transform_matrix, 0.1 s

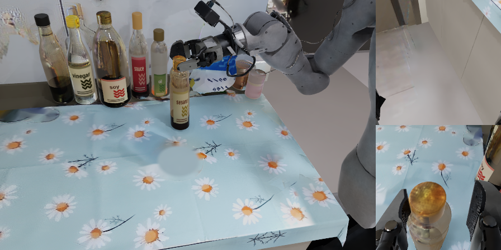R 507 -247 192, 96 12 -24, 13 -99 1, 61. L 356 451 180, 90 -36 -25, -37 -93 2, 121. Camera 633 402 546, -19 -74 -65, -98 20 6
right matrix: 0.241 0.127 0.962 0.507 0.037 -0.992 0.122 -0.247 0.970 0.006 -0.244 0.192; gripper: 0.061
left matrix: 0.244 -0.366 0.898 0.356 -0.076 -0.930 -0.359 0.451 0.967 0.020 -0.254 0.180; gripper: 0.121

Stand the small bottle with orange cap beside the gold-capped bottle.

right matrix: 0.206 -0.090 0.974 0.505 -0.022 -0.996 -0.087 -0.239 0.978 -0.004 -0.207 0.194; gripper: 0.062
